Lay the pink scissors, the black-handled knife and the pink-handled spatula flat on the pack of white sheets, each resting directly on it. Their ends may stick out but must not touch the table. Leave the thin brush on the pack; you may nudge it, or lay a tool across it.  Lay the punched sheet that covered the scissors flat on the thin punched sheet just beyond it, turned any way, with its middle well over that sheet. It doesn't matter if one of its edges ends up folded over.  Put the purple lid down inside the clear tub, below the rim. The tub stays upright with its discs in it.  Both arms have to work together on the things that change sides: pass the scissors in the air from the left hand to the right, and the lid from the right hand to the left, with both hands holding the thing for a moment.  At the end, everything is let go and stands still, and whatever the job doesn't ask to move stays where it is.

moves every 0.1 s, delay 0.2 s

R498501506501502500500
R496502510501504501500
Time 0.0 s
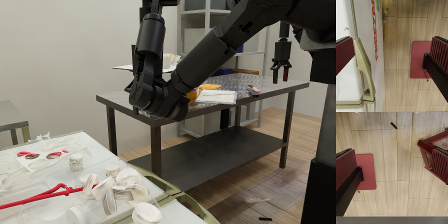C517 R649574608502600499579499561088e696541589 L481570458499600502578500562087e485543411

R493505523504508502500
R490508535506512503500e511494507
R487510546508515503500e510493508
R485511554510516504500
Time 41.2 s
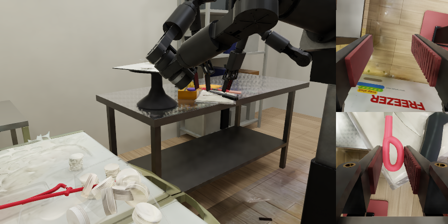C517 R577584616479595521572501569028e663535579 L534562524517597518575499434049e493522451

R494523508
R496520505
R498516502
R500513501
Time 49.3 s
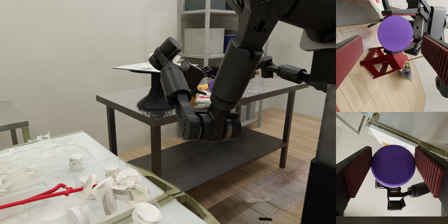C517 R549567547420531449560539430055e664557530 L545562541561535571553415497071e517562409

L511503512e495497502
L507504509
L506504507
L503502504500500500460
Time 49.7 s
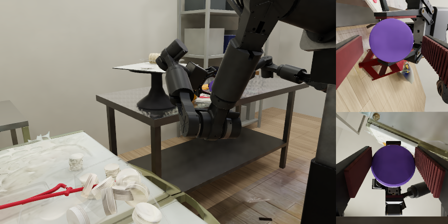C517 R549567547420531449560539430055e665557530 L550564547561535571552415497071e517562412

L502500501500500500460
L500500500500500500460
L500500500500500500460
L501500500500500500460
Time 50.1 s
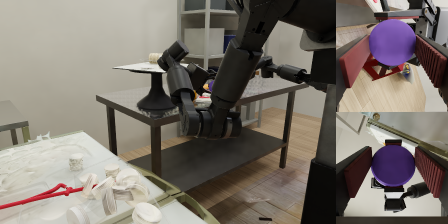C517 R549567547420531449560539430055e665557530 L551564549561535571552415497054e518562413

L500500500500500500460
hold
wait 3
R500500500501500500522
R500500500500500500522
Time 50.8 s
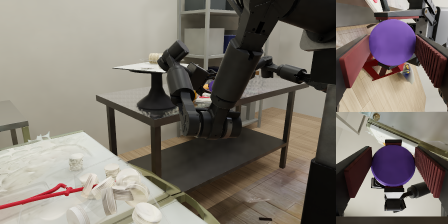C517 R549567547420531449560539430055e665557530 L551565549561535571553415497054e518562413

R500500500500500500520e514507511
R501499501500500501509e519508515
R506500503 L496497495e489498492
R508498505 L491495489e485497488
